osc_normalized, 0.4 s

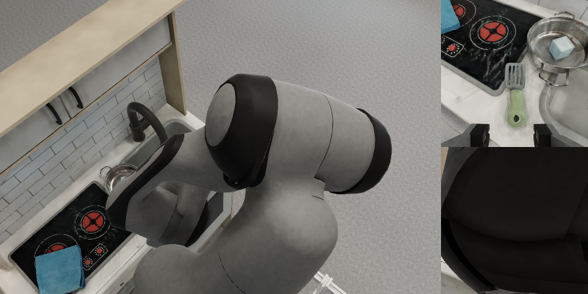R 279 -153 123, 35 20 -91, 50 -87 0, 37. Camera -82 38 1052, 34 -39 -86, -76 -65 0

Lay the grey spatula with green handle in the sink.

[0.000, -0.002, 0.000, 0.003, -0.005, -0.004, 0.06]
